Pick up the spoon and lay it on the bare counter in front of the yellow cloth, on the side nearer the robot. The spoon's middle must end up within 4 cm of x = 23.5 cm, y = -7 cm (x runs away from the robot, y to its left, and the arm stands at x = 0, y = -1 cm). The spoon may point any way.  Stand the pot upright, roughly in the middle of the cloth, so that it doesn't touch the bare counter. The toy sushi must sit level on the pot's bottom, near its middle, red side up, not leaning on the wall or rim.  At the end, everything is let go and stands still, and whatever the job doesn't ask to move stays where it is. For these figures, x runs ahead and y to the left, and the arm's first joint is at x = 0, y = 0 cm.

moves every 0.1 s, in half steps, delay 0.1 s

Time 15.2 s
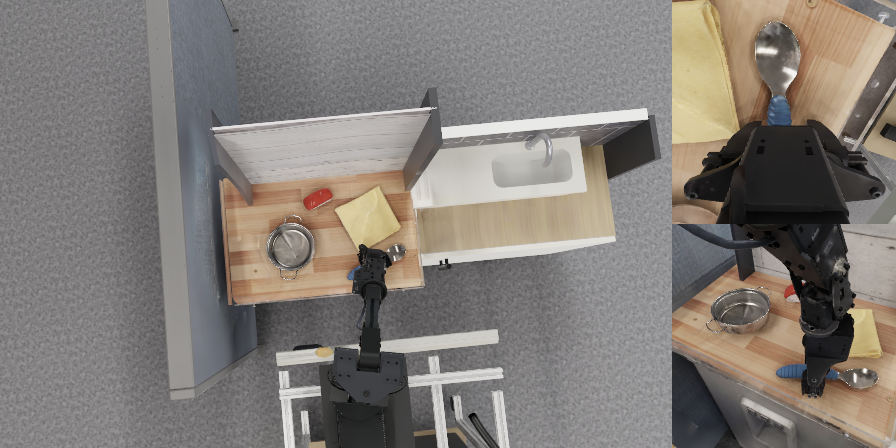C583 R510819265500600501457499590037

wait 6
R500470504
R501442506
R475424518506478504500
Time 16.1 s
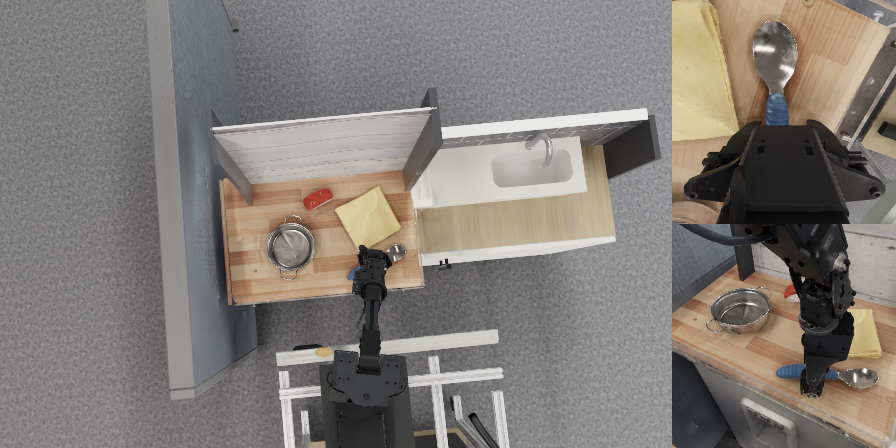C583 R510817263500600499457501590038

R451420528514454507500
R419446529516438511500
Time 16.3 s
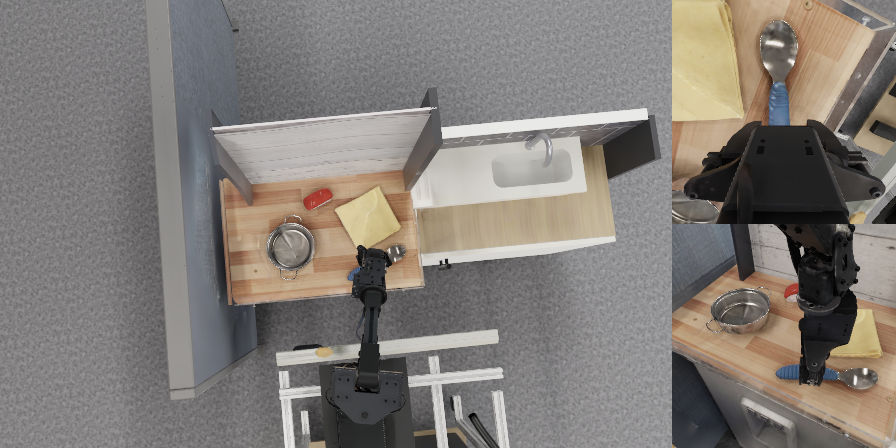C583 R508810264499600499449500586038

R398472526516432512500
R390496523512432512500
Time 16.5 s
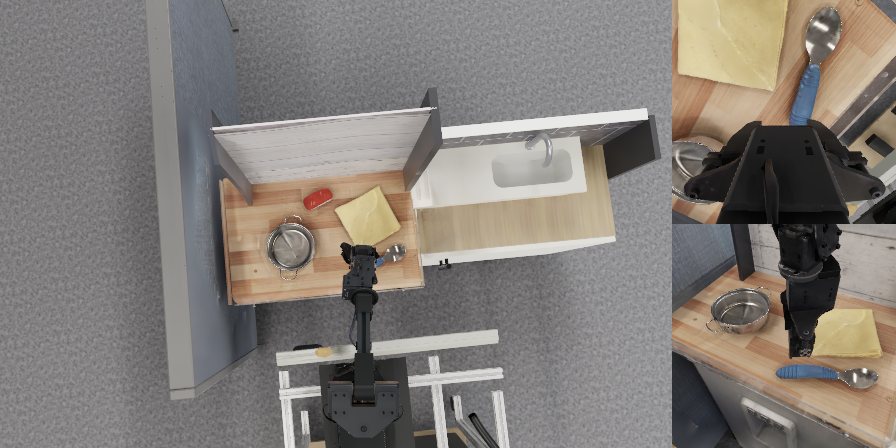C583 R500806266494600503431494572038

R392504522514434511500
R422522517510450509500
